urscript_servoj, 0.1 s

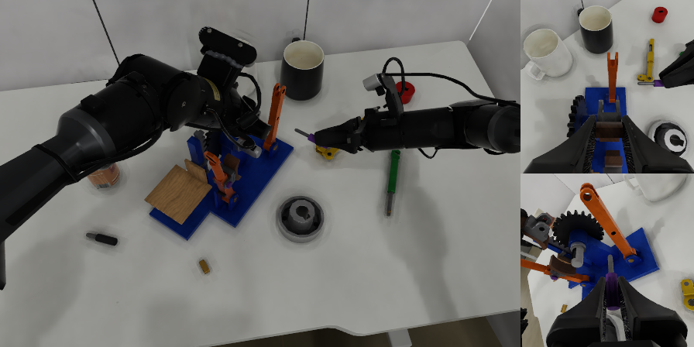R joints -2 117 -65 84 58 -88, 417 -126 119, 29 85 -44, 57 -52 -63, 10. L joints -36 107 -89 0 38 3, 413 10 203, 48 -38 -79, -62 -78 -1, 24. Camera 24 15 687, 50 -4 -86, -8 -100 0
servoj([-0.0429, 2.0401, -1.1375, 1.4633, 1.0202, -1.5368]) # right
rq_move(228) # right
servoj([-0.6322, 1.8592, -1.5522, 0.0032, 0.6584, 0.0583]) # left
rq_move(194) # left

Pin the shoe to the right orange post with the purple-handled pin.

servoj([-0.0337, 2.1452, -1.2310, 1.5033, 1.0693, -1.5467]) # right
rq_move(255) # right
servoj([-0.6386, 1.9670, -1.6208, 0.0079, 0.6485, 0.0471]) # left
rq_move(255) # left
